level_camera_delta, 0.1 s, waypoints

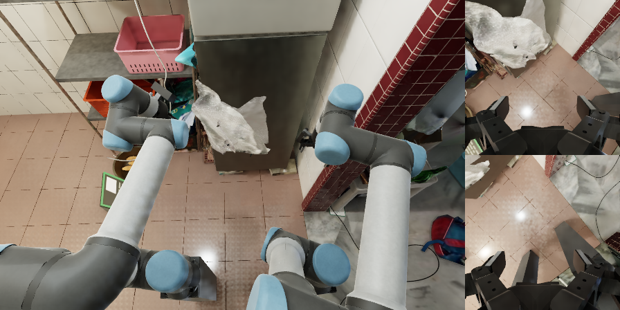R 259 734 431, -2 100 1, 77 2 -64, 85. L -217 722 572, 36 89 28, 72 -8 -69, 85. Camera 1073, -2 86 52, 100 2 0

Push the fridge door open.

R500500500 L498494604525505472500
